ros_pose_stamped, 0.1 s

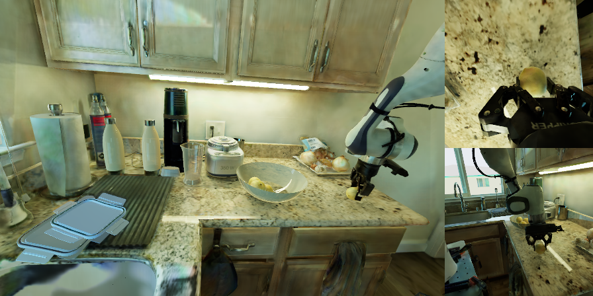R 469 -134 41, 10 -7 -99, -78 62 -12, 54. Camera 90 690 427, 87 -39 -31, -39 -92 7
pose: {position: {x: 0.4694, y: -0.1335, z: 0.0414}, orientation: {x: -0.434, y: 0.899, z: -0.052, w: 0.030}}
gripper: {position: 0.0541}

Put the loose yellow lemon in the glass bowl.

pose: {position: {x: 0.4552, y: -0.1153, z: 0.1283}, orientation: {x: -0.426, y: 0.903, z: -0.037, w: 0.036}}
gripper: {position: 0.0140}
